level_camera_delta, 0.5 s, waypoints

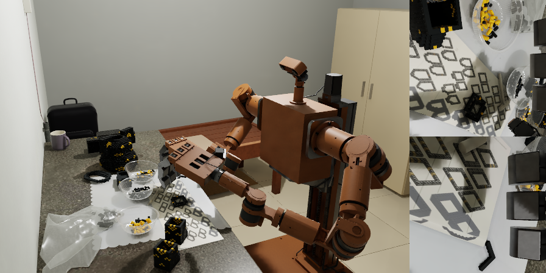R -162 775 1622, -20 98 -4, -9 -6 -99, 44, tips -134 -53 131, -143 -102 130, -121 -131 128, -98 -157 115. L -33 642 1309, 9 93 37, -98 15 -13, 78, tips -134 52 135, -170 140 128, -145 168 127, -119 192 115. Base. Head -9 43. Camera 868, 0 34 94, 100 0 0

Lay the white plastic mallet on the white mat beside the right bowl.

R471548495499503491499t500500500i500500500r500500500 L500500500500500500499t501500500i499500500m500500500r500500500 B500500500 E500499
